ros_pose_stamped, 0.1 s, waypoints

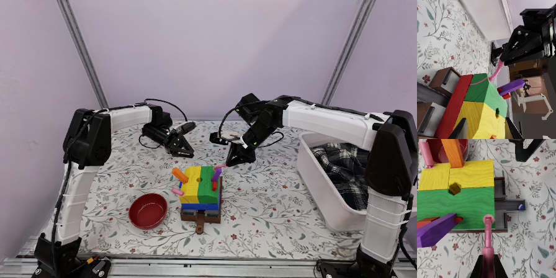R 283 -51 167, -3 53 -85, 99 -7 -8, 12. L 337 86 156, -42 -87 -26, -41 -7 91, 40. Camera -172 9 649, 77 2 -64, 2 -100 -1
right_pose: {position: {x: 0.2827, y: -0.0510, z: 0.1669}, orientation: {x: -0.711, y: -0.646, z: -0.177, w: 0.214}}
right_gripper: {position: 0.0121}
left_pose: {position: {x: 0.3368, y: 0.0864, z: 0.1560}, orientation: {x: 0.731, y: -0.309, z: -0.031, w: 0.607}}
left_gripper: {position: 0.0405}

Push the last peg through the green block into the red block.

right_pose: {position: {x: 0.2850, y: -0.0519, z: 0.1621}, orientation: {x: -0.706, y: -0.636, z: -0.200, w: 0.239}}
right_gripper: {position: 0.0000}
left_pose: {position: {x: 0.3367, y: 0.0864, z: 0.1559}, orientation: {x: 0.730, y: -0.311, z: -0.030, w: 0.608}}
left_gripper: {position: 0.0395}
